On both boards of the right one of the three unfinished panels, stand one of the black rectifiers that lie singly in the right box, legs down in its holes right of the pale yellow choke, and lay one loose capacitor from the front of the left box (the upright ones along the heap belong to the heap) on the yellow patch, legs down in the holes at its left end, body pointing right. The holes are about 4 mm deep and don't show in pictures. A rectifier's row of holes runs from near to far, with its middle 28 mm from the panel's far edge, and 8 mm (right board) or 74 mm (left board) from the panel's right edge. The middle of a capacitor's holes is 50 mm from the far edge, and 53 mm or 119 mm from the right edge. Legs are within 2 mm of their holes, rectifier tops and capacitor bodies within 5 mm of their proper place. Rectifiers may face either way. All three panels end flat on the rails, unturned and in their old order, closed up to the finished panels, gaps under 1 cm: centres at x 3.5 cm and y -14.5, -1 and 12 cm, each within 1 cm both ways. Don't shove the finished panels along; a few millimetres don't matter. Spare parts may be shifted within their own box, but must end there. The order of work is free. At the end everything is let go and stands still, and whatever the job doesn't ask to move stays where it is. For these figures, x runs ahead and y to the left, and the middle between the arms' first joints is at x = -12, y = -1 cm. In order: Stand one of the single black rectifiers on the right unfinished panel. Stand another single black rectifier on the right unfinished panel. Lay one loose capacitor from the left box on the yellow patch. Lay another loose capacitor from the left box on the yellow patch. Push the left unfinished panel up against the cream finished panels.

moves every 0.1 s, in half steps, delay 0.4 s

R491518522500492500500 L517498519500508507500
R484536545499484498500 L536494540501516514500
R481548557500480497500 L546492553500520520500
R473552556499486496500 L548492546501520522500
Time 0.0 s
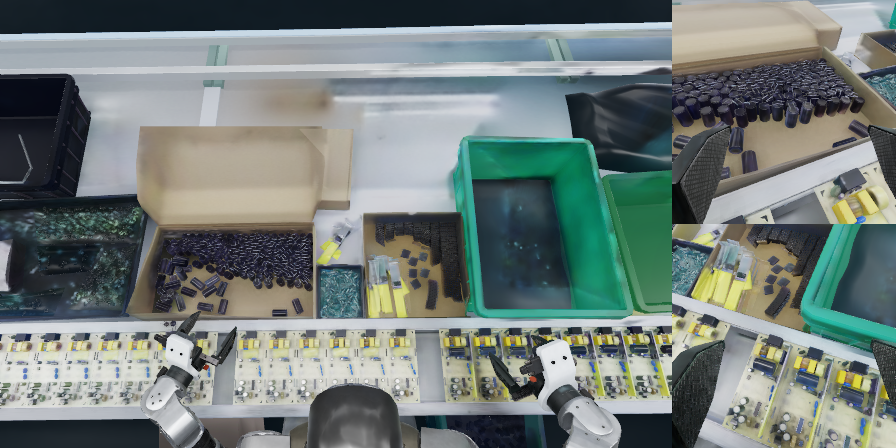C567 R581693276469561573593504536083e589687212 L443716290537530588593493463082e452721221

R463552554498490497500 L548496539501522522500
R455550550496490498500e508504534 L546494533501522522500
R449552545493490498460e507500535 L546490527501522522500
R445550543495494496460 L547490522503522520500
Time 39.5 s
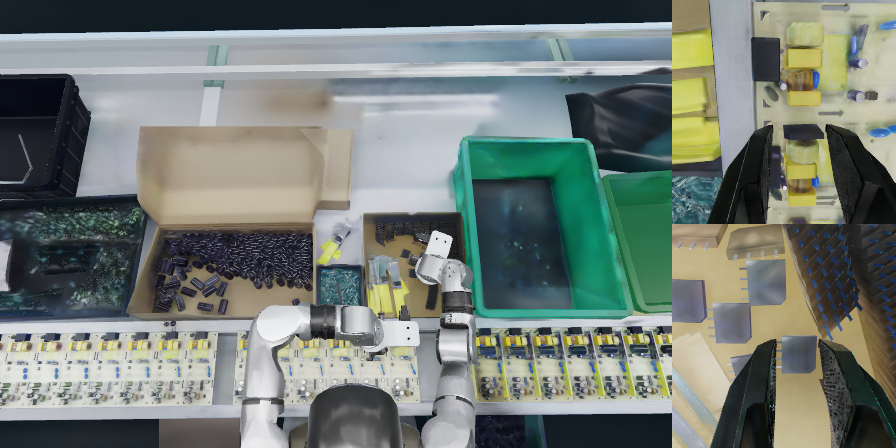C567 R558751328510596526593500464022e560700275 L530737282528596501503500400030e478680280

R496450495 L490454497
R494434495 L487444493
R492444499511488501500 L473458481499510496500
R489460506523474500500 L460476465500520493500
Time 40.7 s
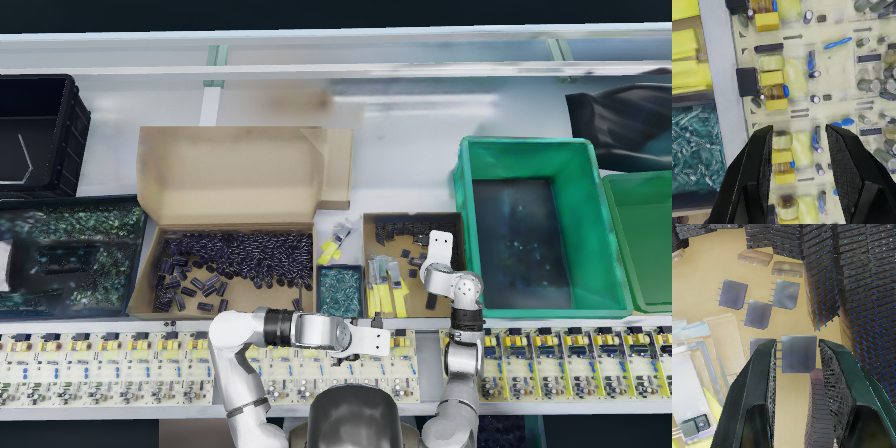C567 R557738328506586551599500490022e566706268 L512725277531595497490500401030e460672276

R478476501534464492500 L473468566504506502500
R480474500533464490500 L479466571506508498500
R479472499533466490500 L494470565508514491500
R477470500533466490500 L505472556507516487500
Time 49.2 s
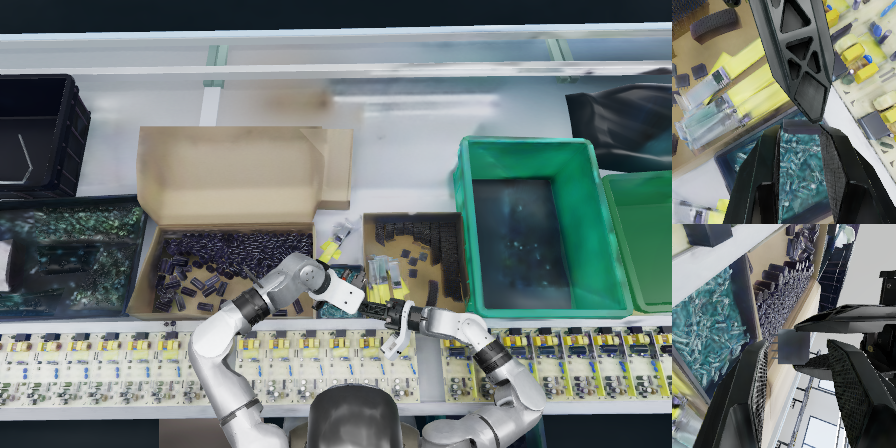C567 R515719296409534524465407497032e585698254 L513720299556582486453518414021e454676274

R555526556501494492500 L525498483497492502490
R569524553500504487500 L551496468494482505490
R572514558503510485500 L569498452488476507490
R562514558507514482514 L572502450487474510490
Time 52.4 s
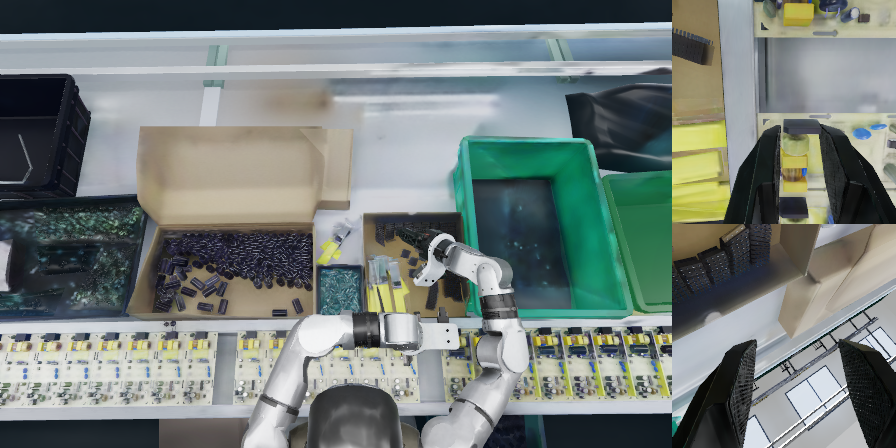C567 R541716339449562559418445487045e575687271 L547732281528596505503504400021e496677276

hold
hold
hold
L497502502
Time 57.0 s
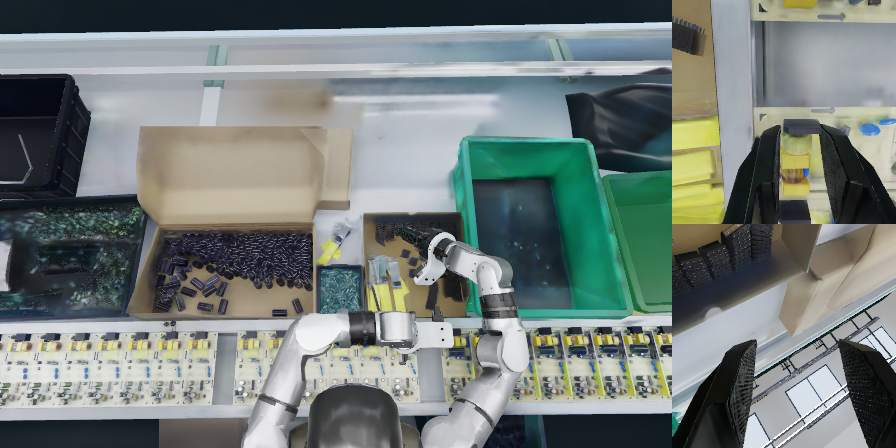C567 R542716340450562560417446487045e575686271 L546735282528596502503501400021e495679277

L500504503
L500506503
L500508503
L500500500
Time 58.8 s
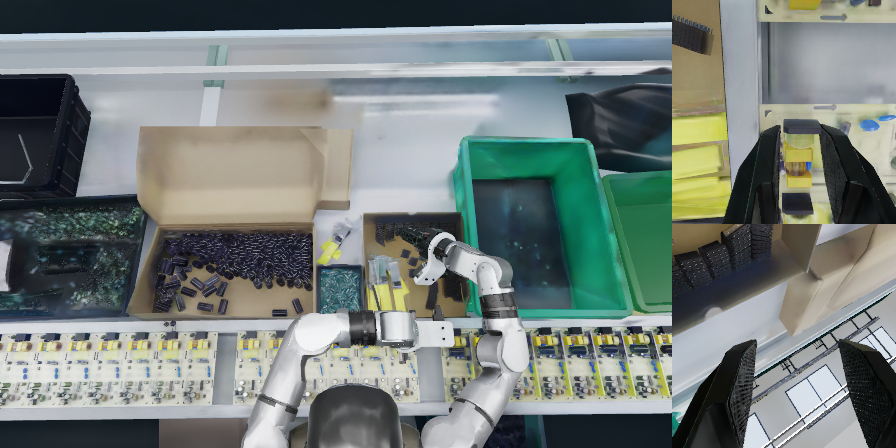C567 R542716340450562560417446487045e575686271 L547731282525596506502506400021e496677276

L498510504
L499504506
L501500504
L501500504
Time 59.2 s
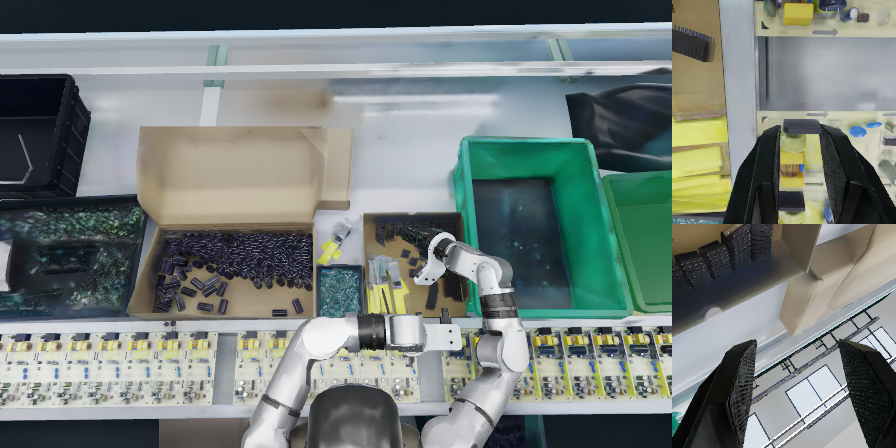C567 R542716340450562560417446487045e575686271 L547731281525597505504505400021e498675275

L501500504
L501500504
hold
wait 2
L496500505498500501490
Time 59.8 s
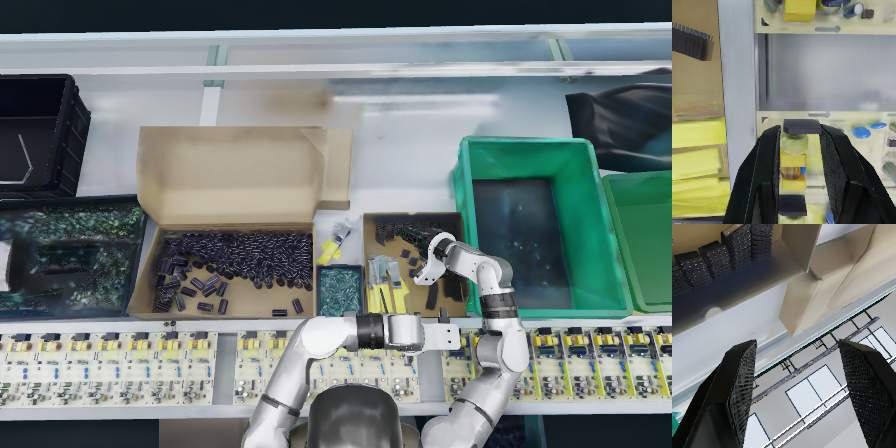C567 R542716340450562560417446487045e575686271 L547732281525597505504505400021e498676276

L493500508
L492502509
L495502506
L498506501499502498490
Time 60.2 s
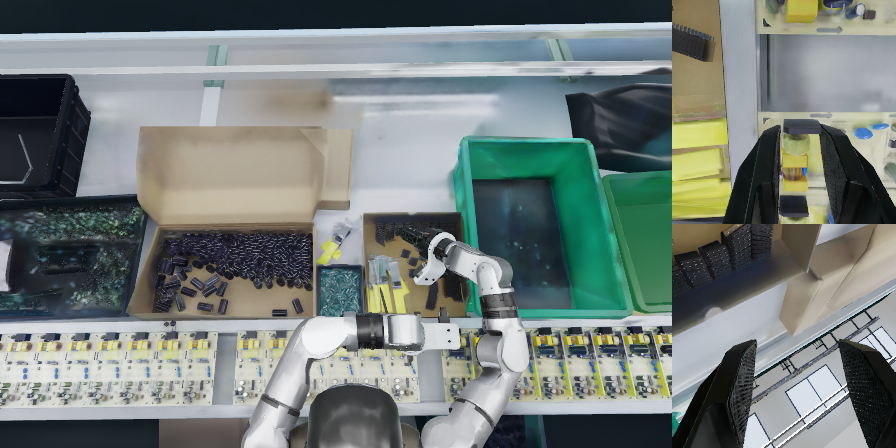C567 R542716340450562560417446487045e575686271 L547732281525597505503504400021e497676276

L497510500
L497510502
L498508501497500500490
L498506501
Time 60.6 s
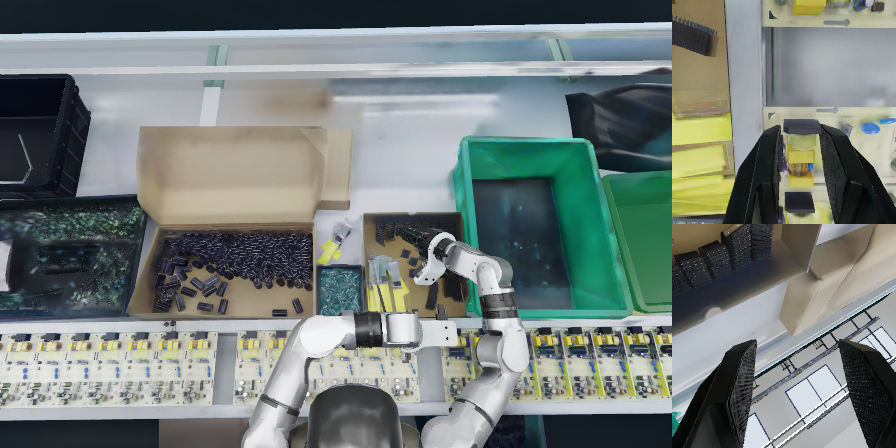C567 R542716340450562560417446487045e575686271 L546733283525597505503504400021e497676276

L498506501
L498506501e500492500
L498504501e500492500
L499504498
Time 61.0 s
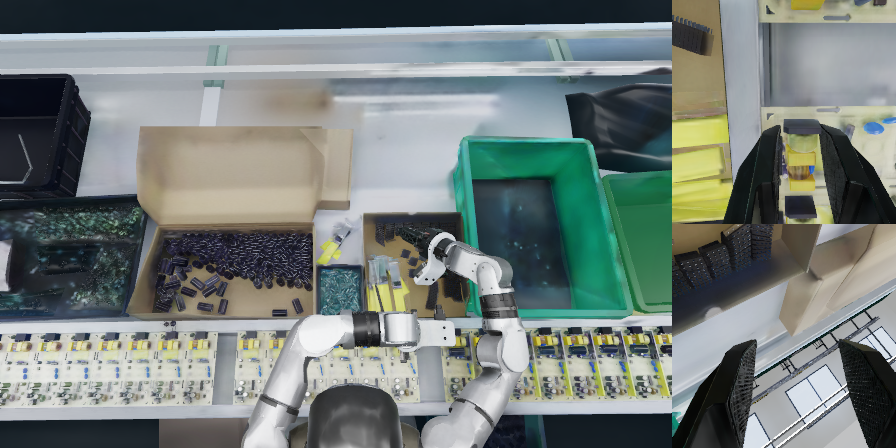C567 R542716340450562560417446487045e575686271 L546734282525597503502502400021e496677276

L500504497
L500504497
L499504496
L499506496
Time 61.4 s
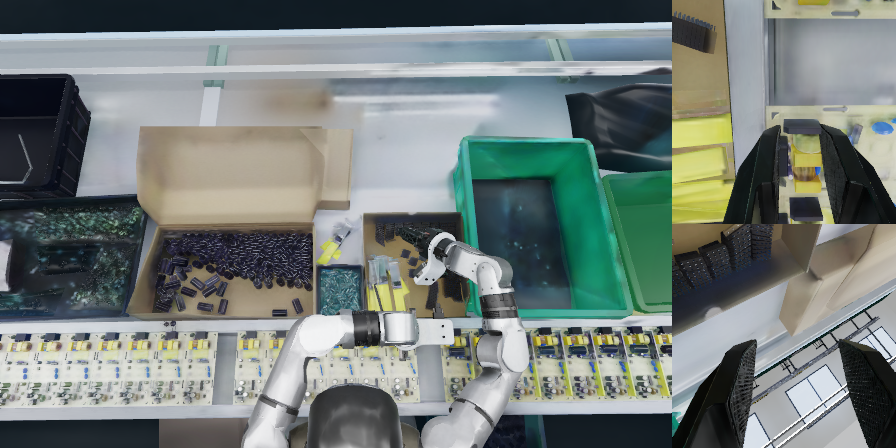C567 R542716340450562560417446487045e575686271 L545735284525597504503503400021e496676276

L498506497
L500500500
hold
hold
hold
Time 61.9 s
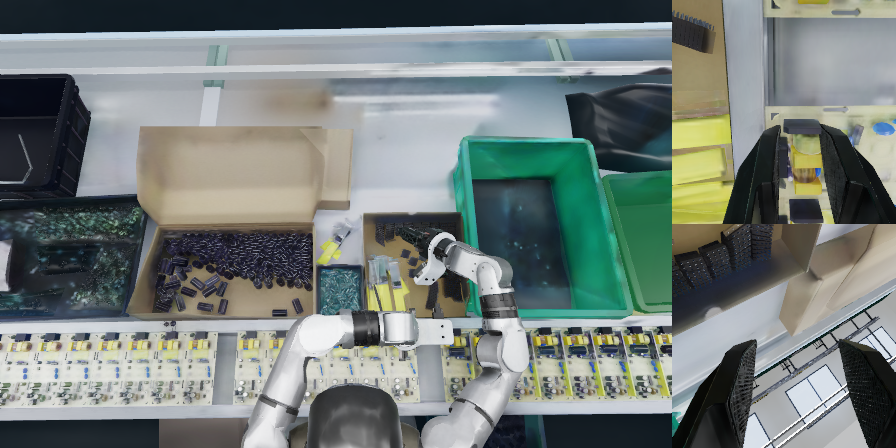C567 R542716340450562560417446487045e575686271 L545735284526597504503503400021e496676276

hold
L499496498
L499492498
L499490498
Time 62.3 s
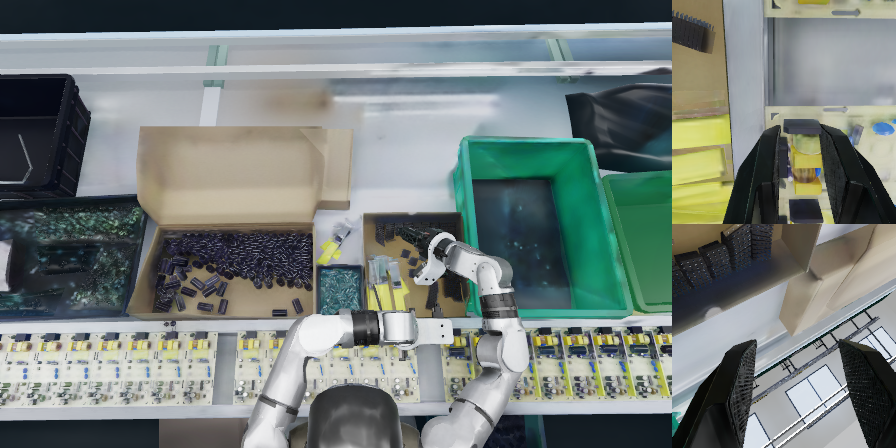C567 R542716340450562560417446487045e575686271 L545735284526597503503502400021e496676276

L500488497
L506488495502500499490
L510488490503500498490
L510492490
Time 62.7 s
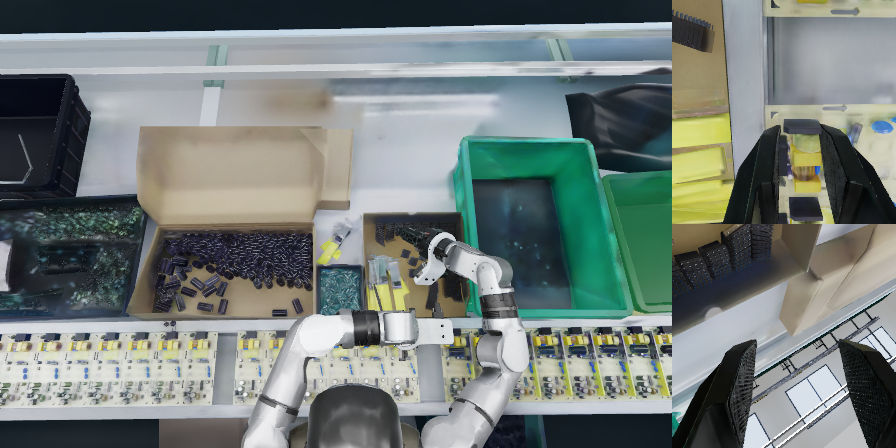C567 R542716340450562560417446487045e575686271 L545735284525597503503503400021e496676276

L505498491
L502504493
L500506497
L500506500496500498490
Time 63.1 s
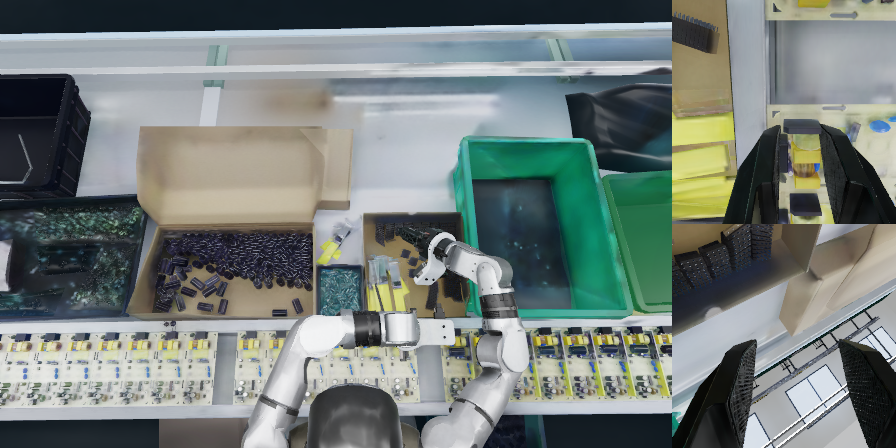C567 R542716340450562560417446487045e575686271 L546734283525597505503505400021e496675276

L500504500
L498506501
L498504504
L498504504
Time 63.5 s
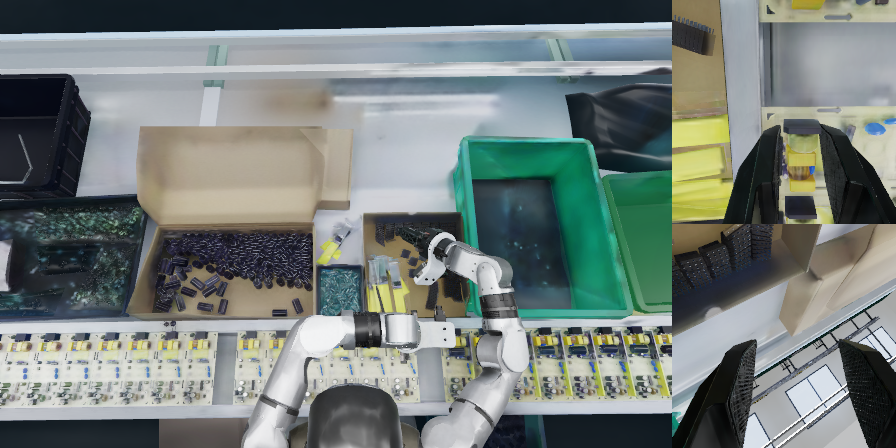C567 R542716340450562560417446487045e575686271 L546734282525597505503504400021e496676276

L500502503
L500502503
L499502506
L499504506
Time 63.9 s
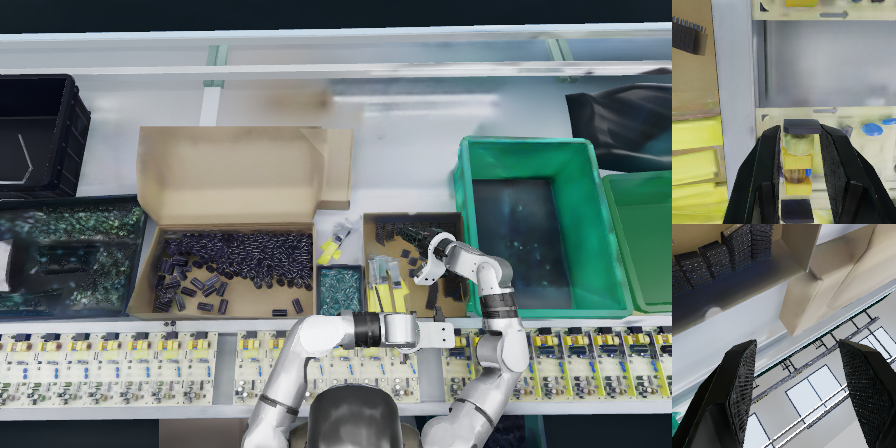C567 R542716340450562560417446487045e575686271 L546735282526597503502502400021e496676276

L499506506
L498506504
L500500500
hold
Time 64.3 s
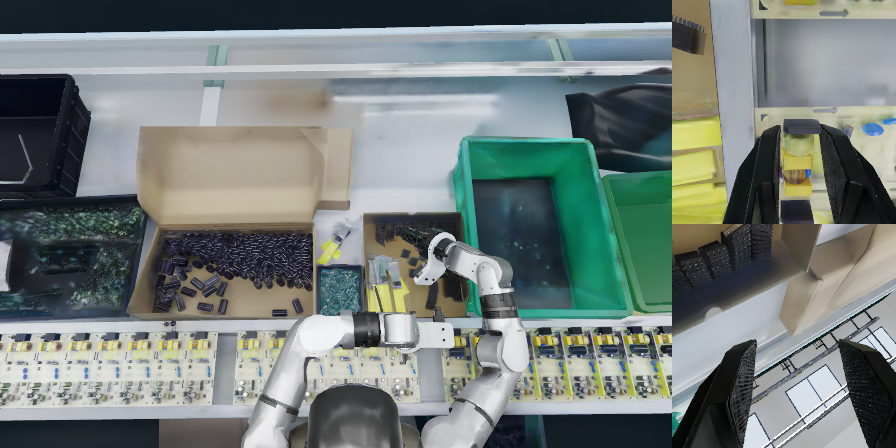C567 R542716340450562560417446487045e575686271 L546736282526597502502502400021e496677276

L500498500
hold
hold
L498494501
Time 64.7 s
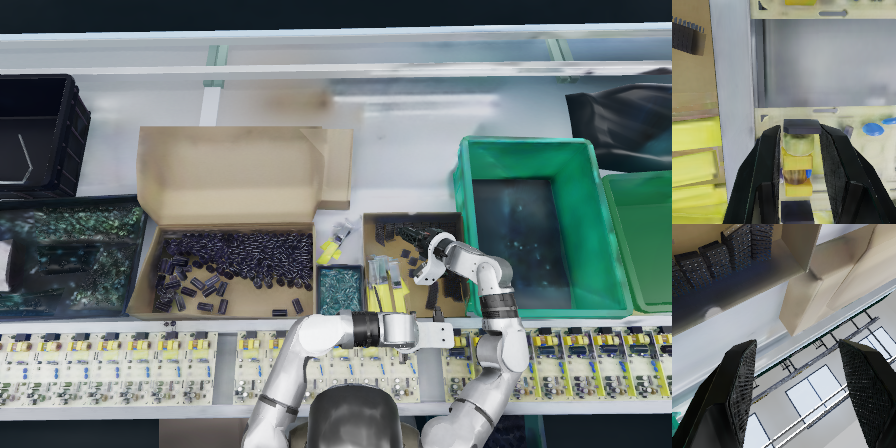C567 R542716340450562560417446487045e575686271 L546736282526597503502502400021e496677276

L500490500
L499488498
L500486497
L512474496501498502490
L522460496507496502490
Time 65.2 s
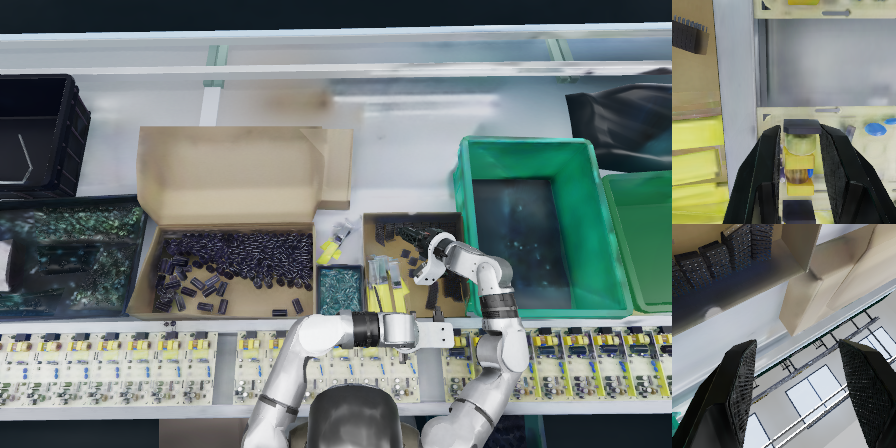C567 R542716340450562560417446487045e575686271 L545735282525597504502504400021e496676276

L518474497
L505496496497496500490
L497512500493498498490
L497514500493500498490
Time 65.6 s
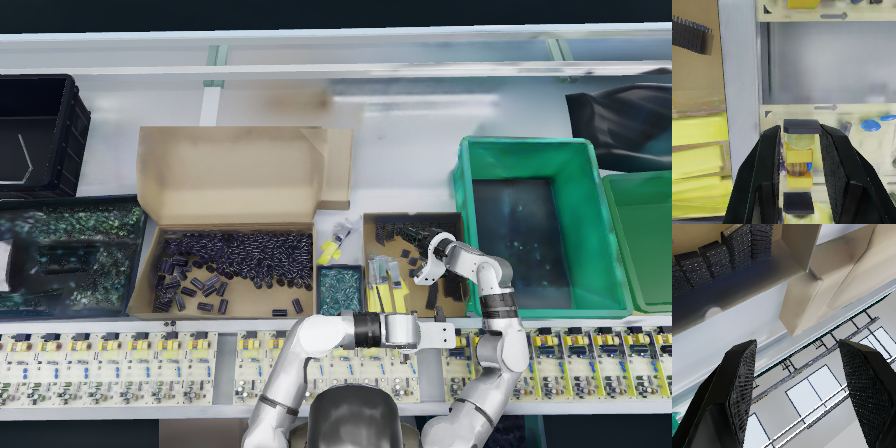C567 R542716340450562560417446487045e575686271 L547731282524597507502507400021e497675276

L498512504
L498506507
L498502504
hold
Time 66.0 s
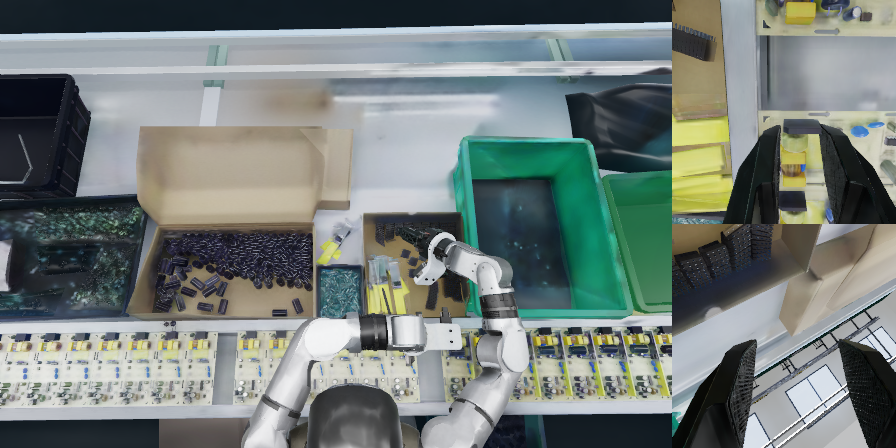C567 R542716340450562560417446487045e575686271 L547731281524597505504504400021e499674275

hold
hold
hold
hold
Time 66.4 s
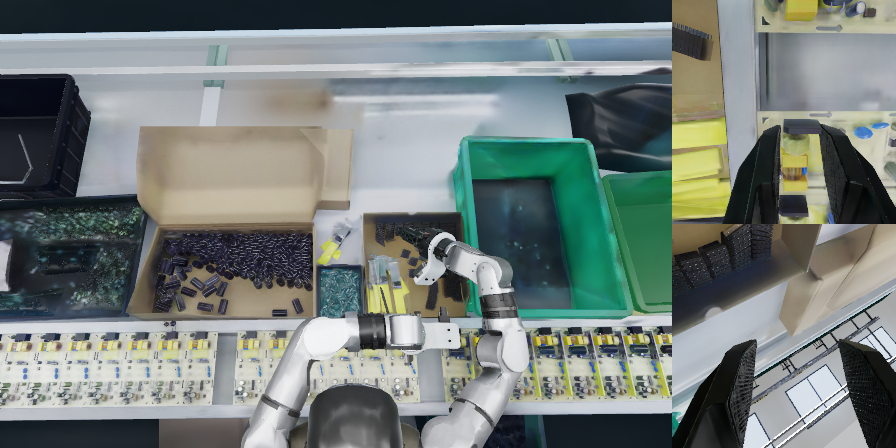C567 R542716340450562560417446487045e575686271 L547733281524597504503504400021e498675275

hold
L498500504
L495502509
L496504508
L498504504
L498504501
L497506500
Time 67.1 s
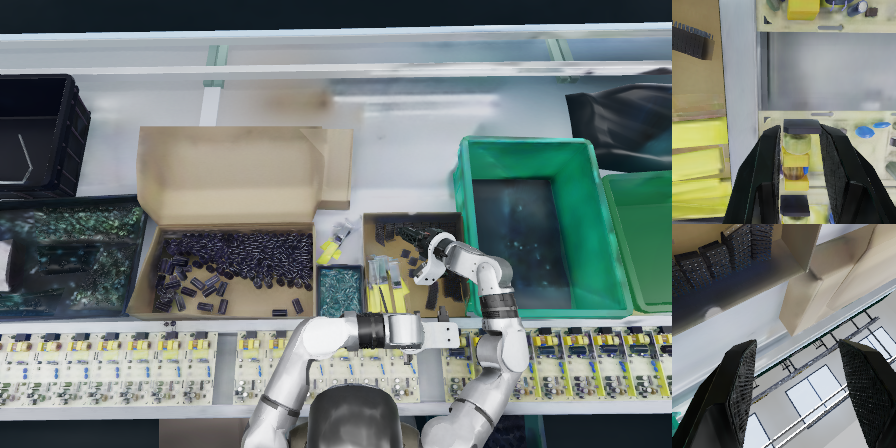C567 R542716340450562560417446487045e575686271 L547733282525597504504504400021e498675275

L497508500497500500490
L498508501
L498506501
L500504503
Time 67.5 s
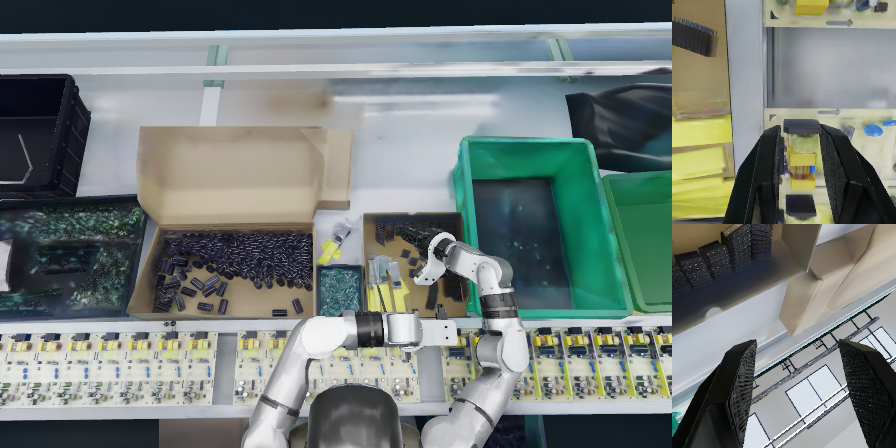C567 R542716340450562560417446487045e575686271 L546733283525597504504503400021e497675276

L498504501
L498504501
L498504501
L500504503
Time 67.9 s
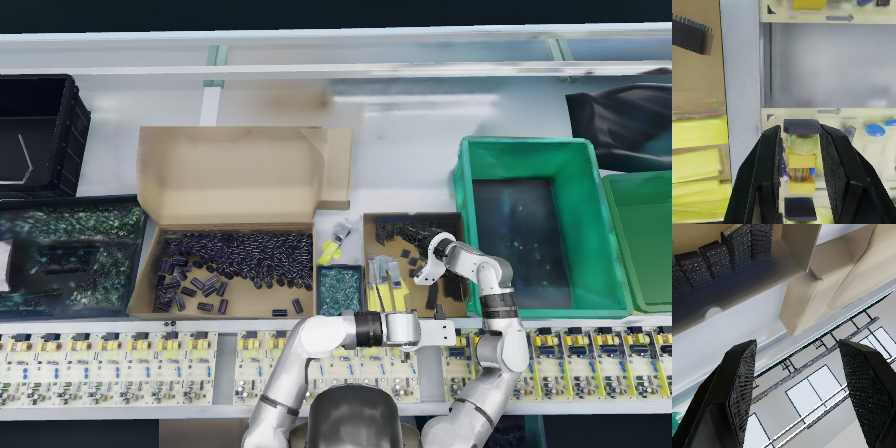C567 R542716340450562560417446487045e575686271 L546735283525597503504502400021e497676276

L500504503
L498504501
L500504500
L499506498
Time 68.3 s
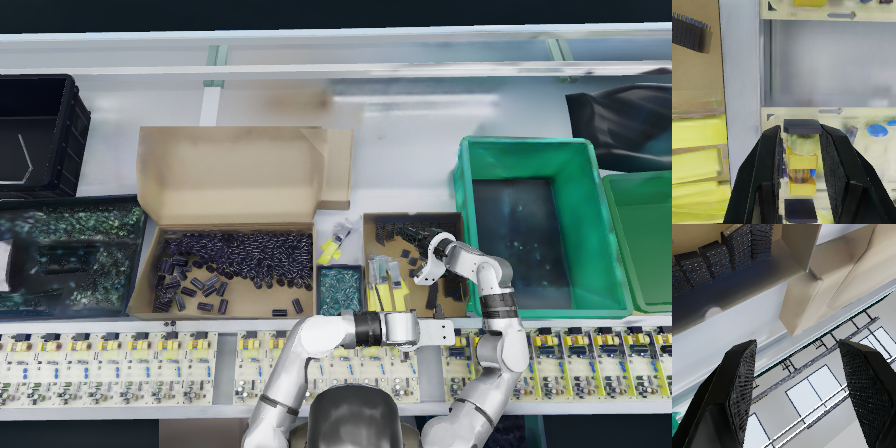C567 R542716340450562560417446487045e575686271 L546735283525597503504502400021e496676276

L497510500
L500500500
hold
hold
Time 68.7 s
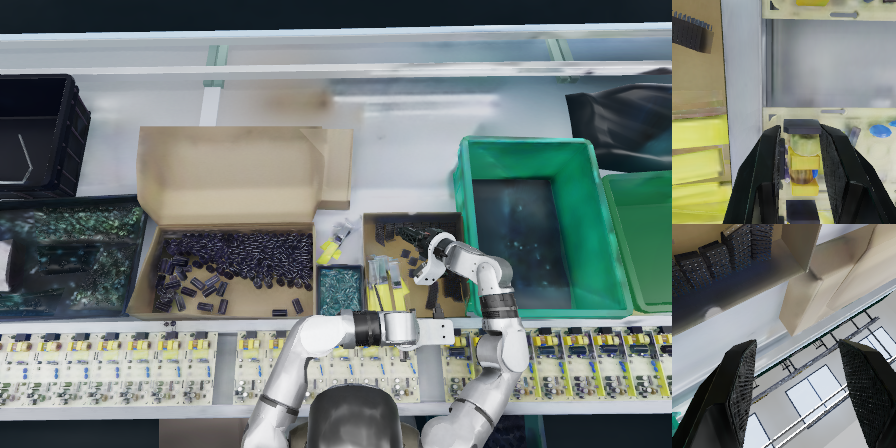C567 R542716340450562560417446487045e575686271 L546735283525597503504502400021e496676276

hold
L500496500
L499492498
L499490498
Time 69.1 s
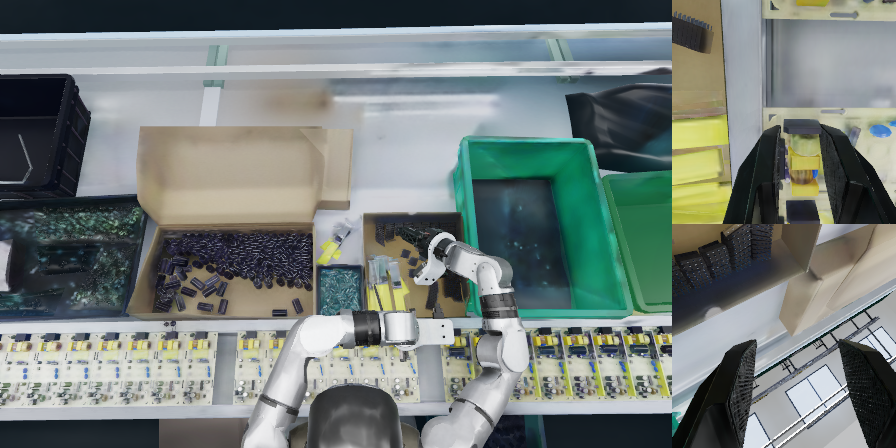C567 R542716340450562560417446487045e575686271 L546735283526597503504502400021e496676276

L500488497
L506488495
L508488491502498499490
L507494490
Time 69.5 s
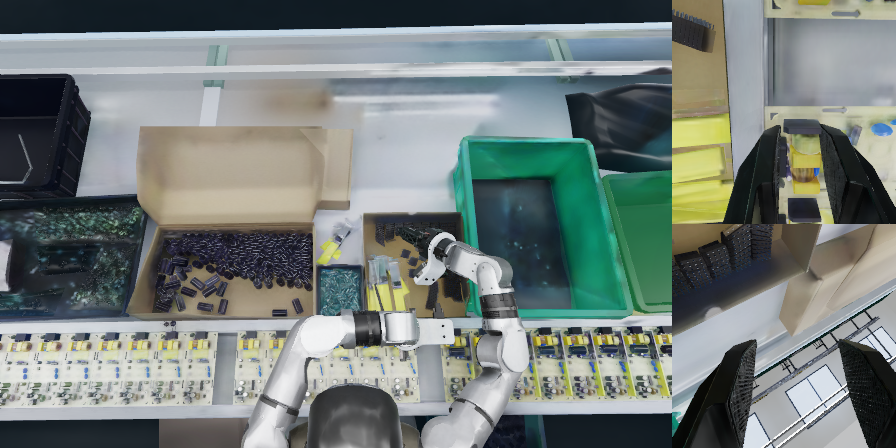C567 R542716340450562560417446487045e575686271 L545735284525597504504503400021e496676276

L503500490498500497490
L501506494
L501506494
L502504499
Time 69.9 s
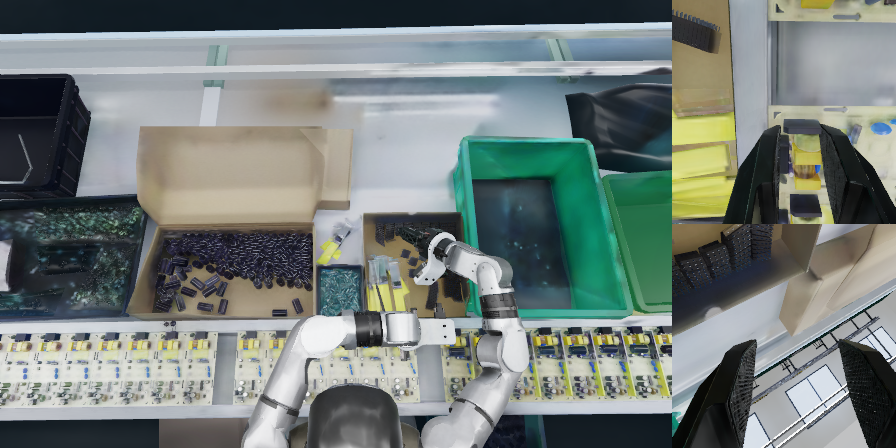C567 R542716340450562560417446487045e575686271 L546734283524597506504505400021e497676276

L499504498
L498504501
L500504500
L498504501497500500490
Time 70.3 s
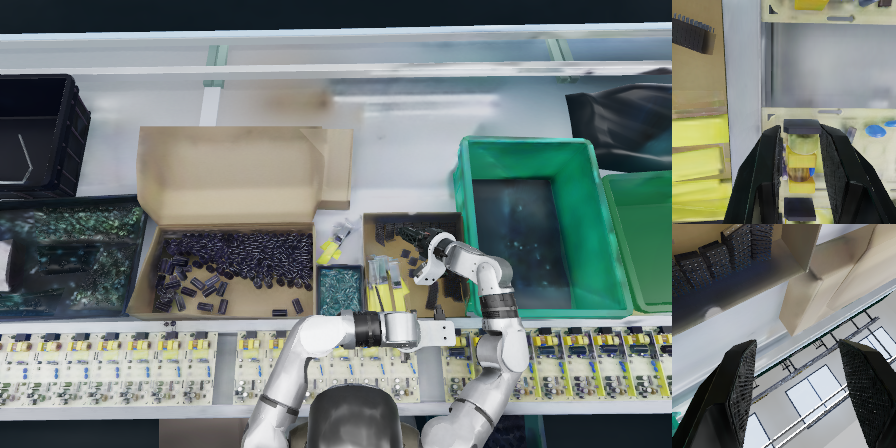C567 R542716340450562560417446487045e575686271 L546735283525597505504504400021e496676276

hold
L500504500
L500504503
L500504503
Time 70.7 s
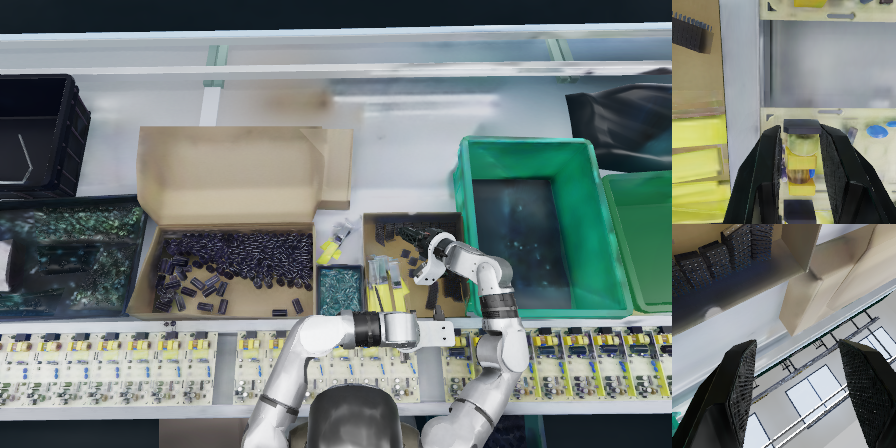C567 R542716340450562560417446487045e575686271 L546735283525597504504503400021e496677276

L500504500
L500506500
L500508500
L500506500
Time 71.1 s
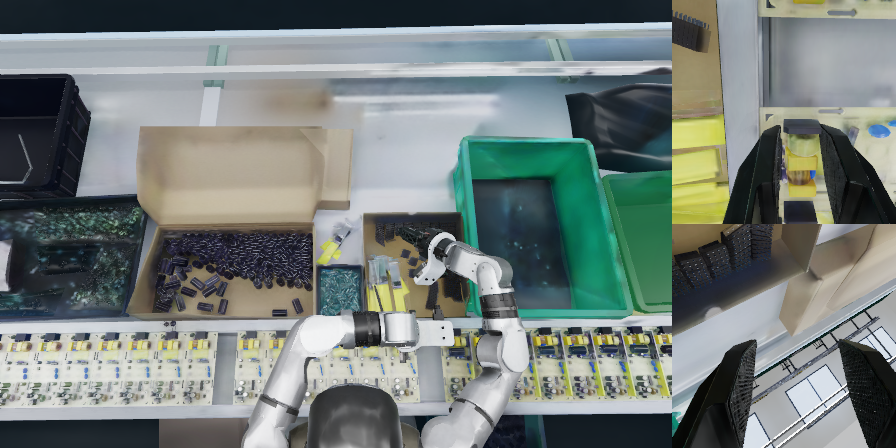C567 R542716340450562560417446487045e575686271 L546736283525597503504502400021e496677276

L500504500
L500500500
hold
hold
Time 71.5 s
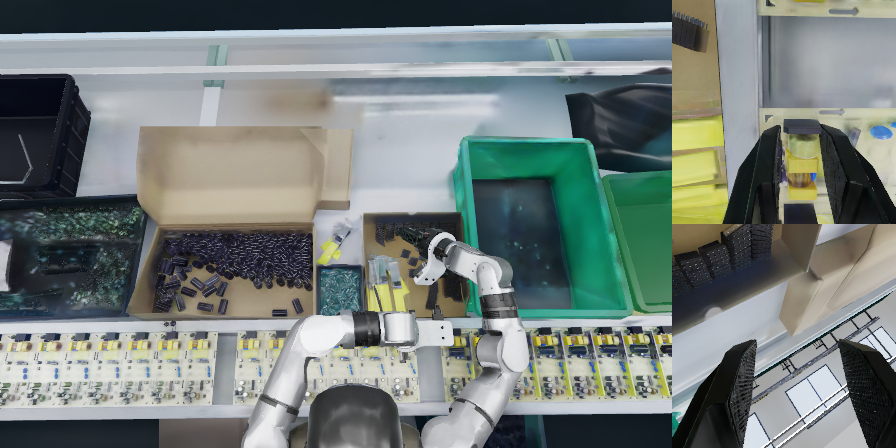C567 R542716340450562560417446487045e575686271 L546737283525597503504502400021e496677276

hold
L500500500500500500514
L500500500500500500509
L500500500500500500505
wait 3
L499486498
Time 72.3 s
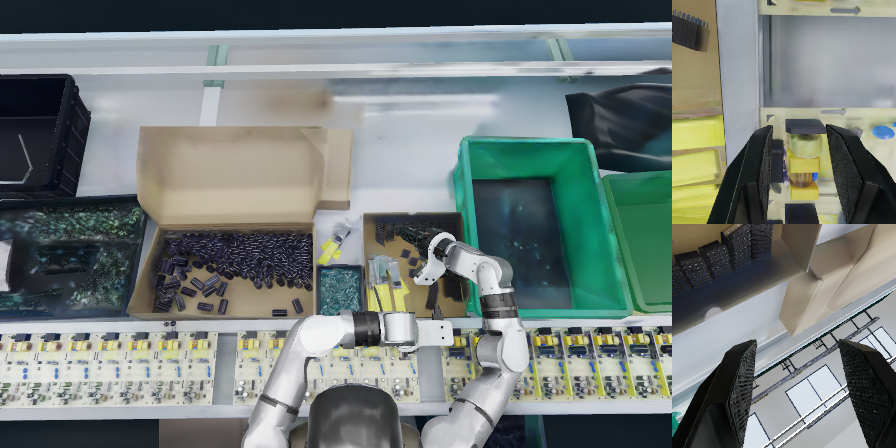C567 R542716340450562560417446487045e575686271 L545737283525597503504502400030e496677276

L497472500
L490452497
L485442494
L482448496500516503500
L482460499500532507500
L461478518506544511500
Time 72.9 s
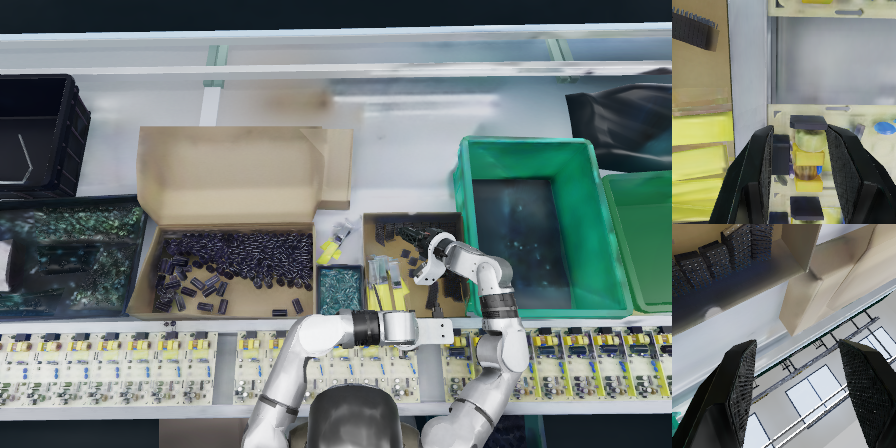C567 R542716340450562560417446487045e575686271 L545733284525597505504504400029e495674276

L438490535509544511500
L425498540507542512500
L424502536507540512500
L434504533506534511500
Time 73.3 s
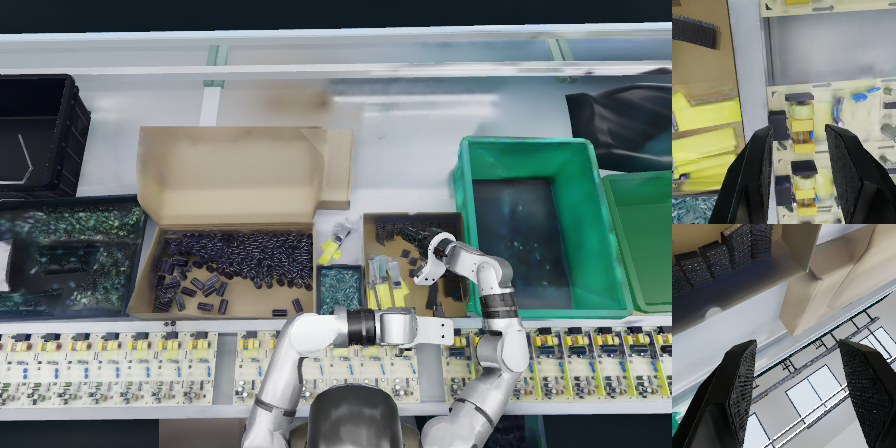C567 R542716340450562560417446487045e575686271 L542725283524597501493503400029e492668276

L432506532505530509500
L432506532505532509500
L424504536507532510500
L423508531506532511500
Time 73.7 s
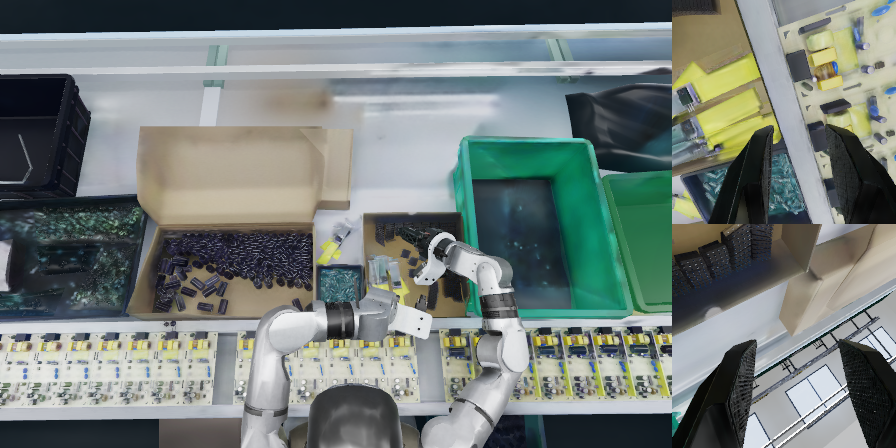C567 R542716340450562560417446487045e575686271 L528725290517598499468504405029e482664277

L420508531505532509500e442512497
L419510529505532509500e441516495
L447504523505522506500
L449502519506524508500
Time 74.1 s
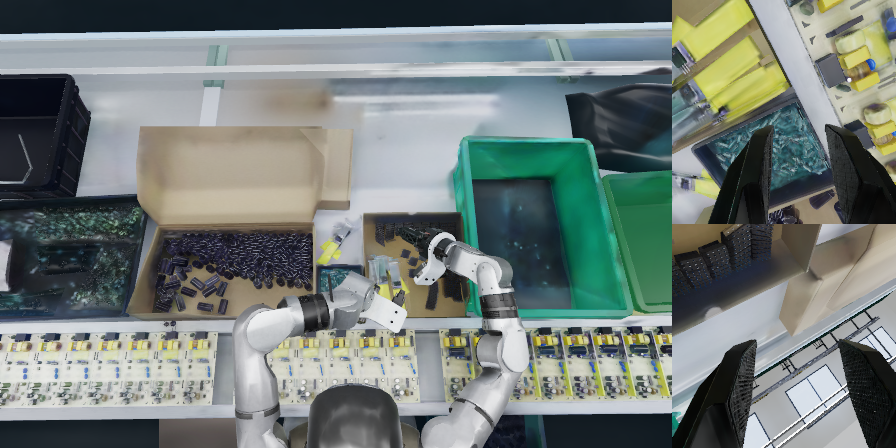C567 R542716340450562560417446487045e575686271 L516725296513599498452505412029e473663277

L439506522505526506500
L422508527506528508500
L420512524505534509500
L420514521505536509500
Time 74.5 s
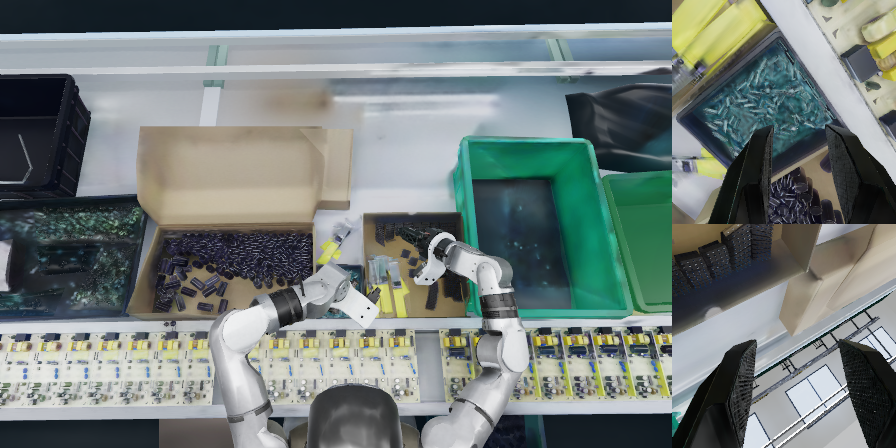C567 R542716340450562560417446487045e575686271 L505727299509600498441504420029e465664276

L431514518503532508500
L439520512503534508500
L448526507502536506500
L458522505502530506500
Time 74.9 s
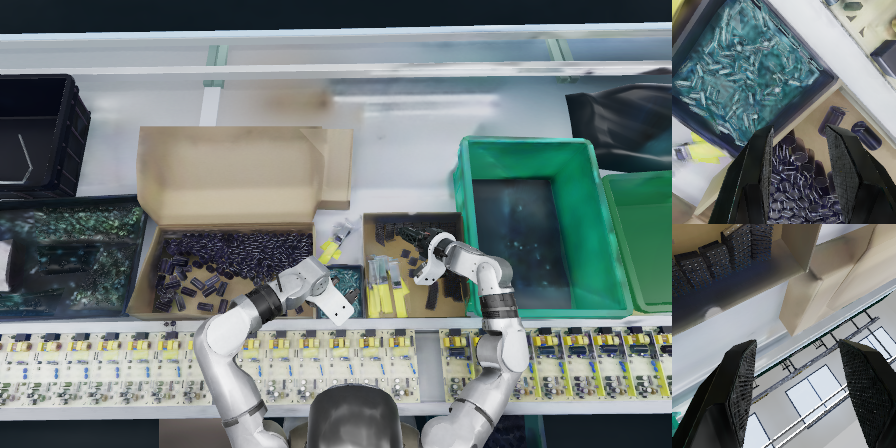C567 R542716340450562560417446487045e575686271 L491729303504600499426503433029e458666274

L477524503502520503500
L490526500501512502500e494522502
L496530498501508502500e495524504
L502520503503506500500
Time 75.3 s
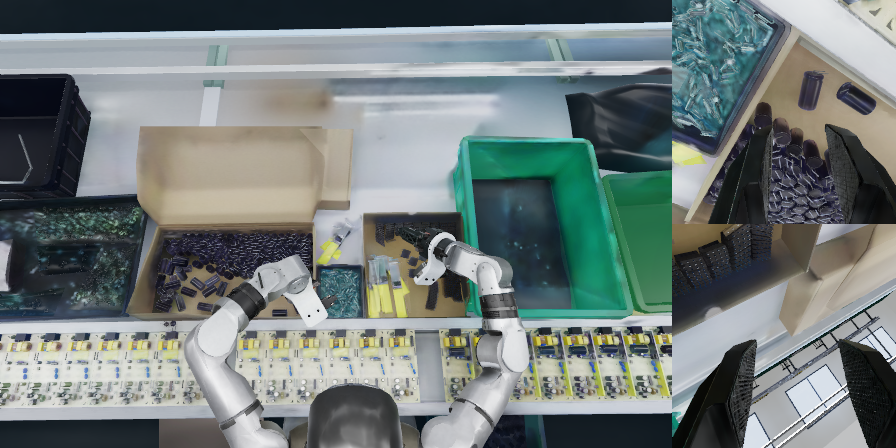C567 R542716340450562560417446487045e575686271 L482733304501600499415500447029e455669273

L504512505504506499500
L505514504
L504514502502504499500
L504514502
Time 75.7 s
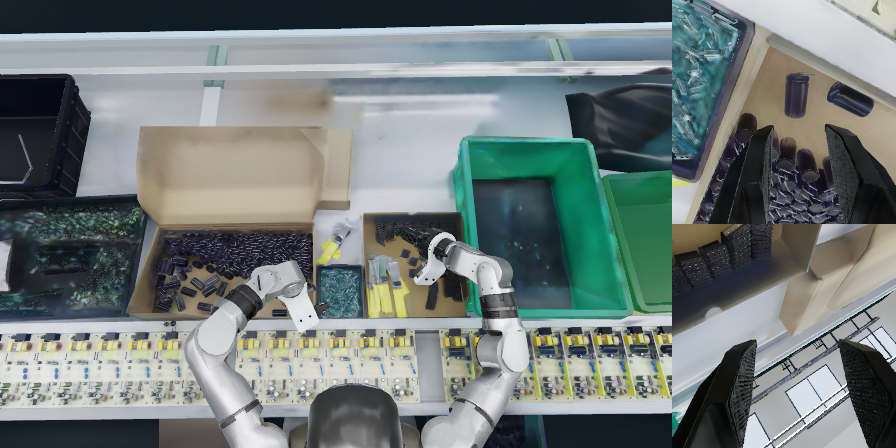C567 R542716340450562560417446487045e575686271 L479738304498600498411498454029e454673273

L503514500502504499500
L501508502
hold
hold
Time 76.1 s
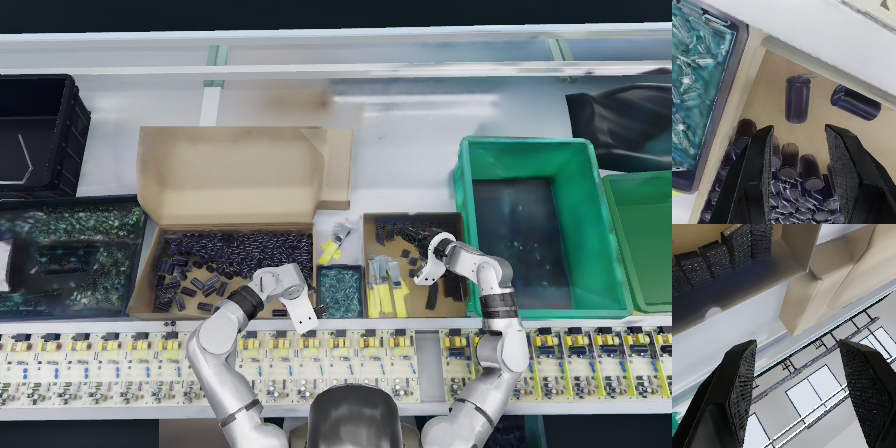C567 R542716340450562560417446487045e575686271 L480741303499600499410499456029e454674274

hold
L501514502
L502524499498500501500
L502530499
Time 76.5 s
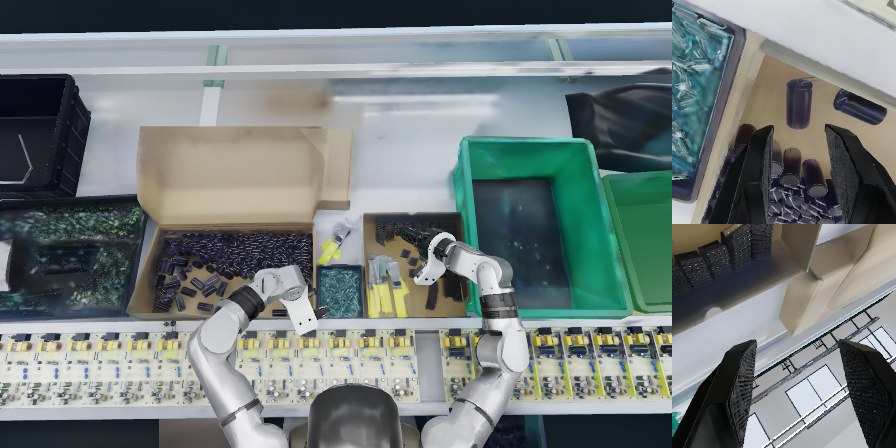C567 R542716340450562560417446487045e575686271 L480742303499600499410499457029e454675274

L501524502
L500514503
L498510504
L498512501
L500516500
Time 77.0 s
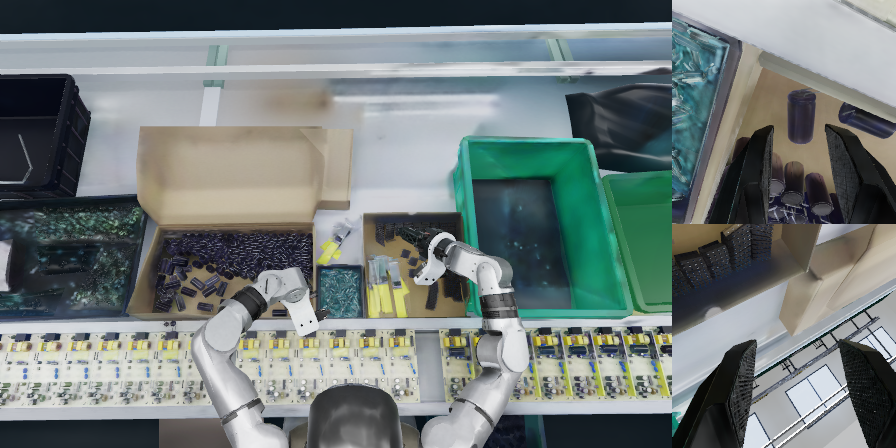C567 R542716340450562560417446487045e575686271 L480746303499600498409498458029e455677275

L500514500
L500512503
L500510503
L500508503
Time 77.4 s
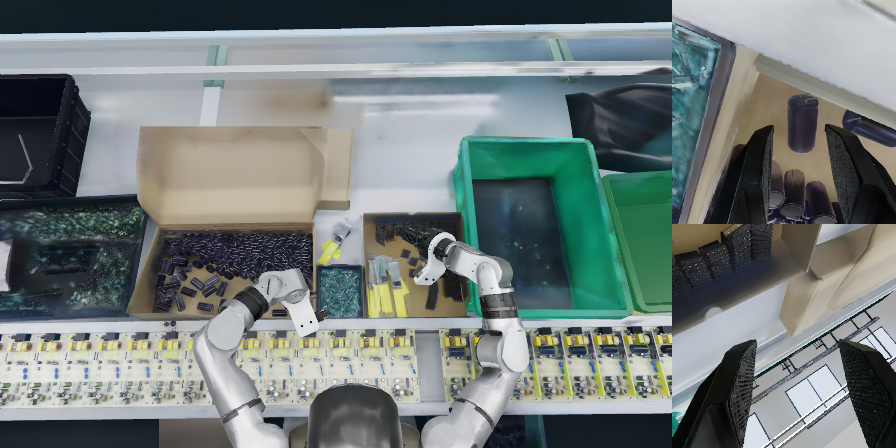C567 R542716340450562560417446487045e575686271 L480749303499600498409498458029e455678275

L498504501
L498502501500500500495
L500500500500500500495
L500500500500500500490
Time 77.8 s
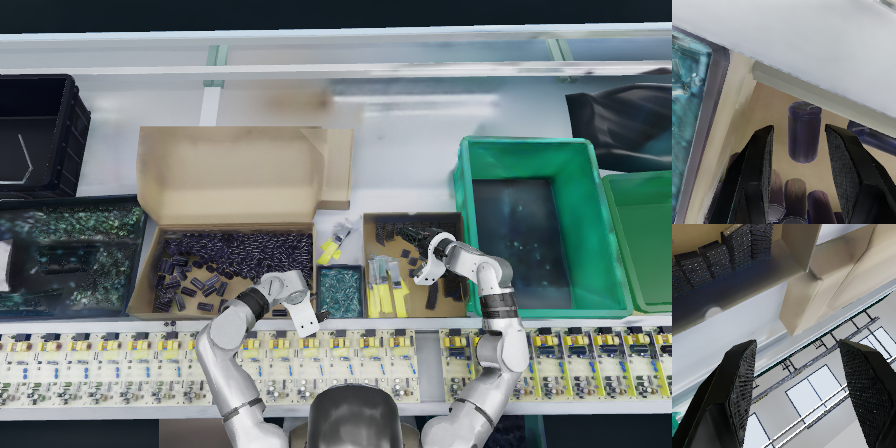C567 R542716340450562560417446487045e575686271 L480750303499600498409498458029e456679275

L500500500500500500490
L500500500500500500490
L500500500500500500491
L500500500500500500495
